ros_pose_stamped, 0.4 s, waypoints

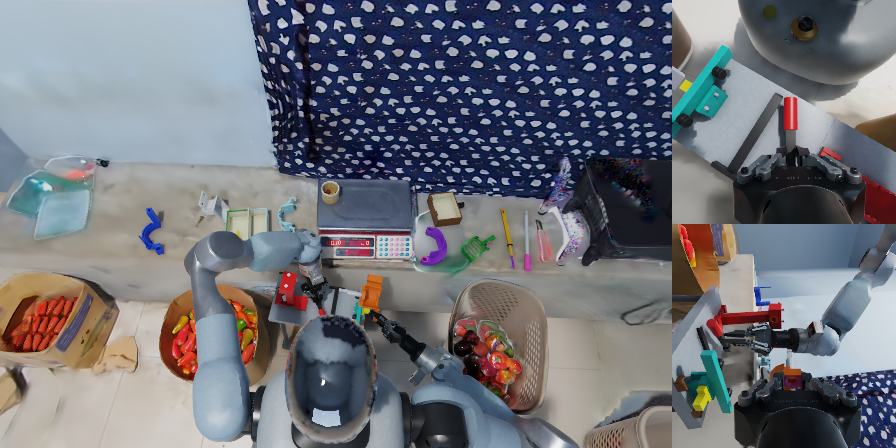R 346 -111 73, 60 79 14, -2 -15 99, 22. L 426 74 -58, -26 -11 -96, -39 92 0, 14. Camera -88 -12 1334, 52 2 -85, 4 -100 0
right_pose: {position: {x: 0.3461, y: -0.1112, z: 0.0727}, orientation: {x: 0.232, y: 0.615, z: 0.723, w: 0.211}}
right_gripper: {position: 0.0220}
left_pose: {position: {x: 0.4258, y: 0.0738, z: -0.0577}, orientation: {x: 0.199, y: -0.969, z: 0.030, w: 0.140}}
left_gripper: {position: 0.0137}

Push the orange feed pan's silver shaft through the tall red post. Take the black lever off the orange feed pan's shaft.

right_pose: {position: {x: 0.3461, y: -0.1111, z: 0.0725}, orientation: {x: 0.231, y: 0.615, z: 0.723, w: 0.212}}
right_gripper: {position: 0.0000}
left_pose: {position: {x: 0.4264, y: 0.0724, z: -0.0606}, orientation: {x: 0.200, y: -0.969, z: 0.030, w: 0.140}}
left_gripper: {position: 0.0000}
